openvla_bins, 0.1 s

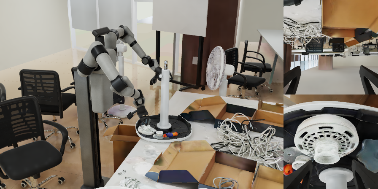R 25 195 2031, 26 87 41, -24 -35 91, 59. L 216 -112 2223, 75 65 -12, 41 -31 86, 89. Camera 965, 0 -94 -34

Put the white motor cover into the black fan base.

122 121 119 129 128 128 169 128 128 128 128 128 128 255
